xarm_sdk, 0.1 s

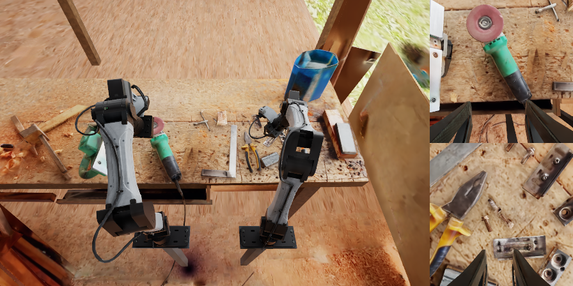R 432 -238 88, 27 28 -92, 73 -68 1, 25. L 278 243 300, 45 1 -89, -1 -100 -1, 51. Camera -184 4 918, 56 0 -83, 0 -100 1
right.set_servo_cartesian([432.0, -237.7, 88.5, 179.5, -23.1, 47.1])
right.set_gripper_position(220)
left.set_servo_cartesian([277.6, 242.8, 299.9, -179.2, -27.0, -1.0])
left.set_gripper_position(442)

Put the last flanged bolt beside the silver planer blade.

right.set_servo_cartesian([427.6, -268.5, 134.7, 179.4, -25.5, 29.3])
right.set_gripper_position(215)
left.set_servo_cartesian([277.6, 242.6, 299.9, -179.3, -27.0, -0.9])
left.set_gripper_position(444)
